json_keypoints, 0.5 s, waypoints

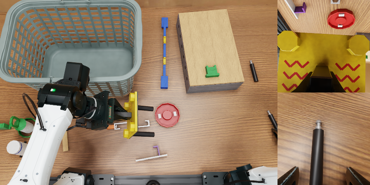R 180 -459 22, 68 17 -71, 29 -96 5, 54. L 196 104 211, -3 -70 -71, 100 1 -5, 17. Camera 21 35 895, 34 3 -94, -2 -100 -4
{"right": {"points": [98.2, -479.9, 106.8, 169.2, -423.8, 19.7, 190.9, -494.8, 23.3]}, "left": {"points": [199.7, 187.9, 296.2, 214.7, 103.9, 209.8, 178.2, 103.5, 211.6]}}

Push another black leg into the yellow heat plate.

{"right": {"points": [96.9, -477.7, 97.9, 168.2, -417.8, 13.5, 188.2, -489.9, 12.4]}, "left": {"points": [199.9, 188.1, 296.2, 206.6, 104.0, 210.2, 186.6, 103.8, 211.2]}}
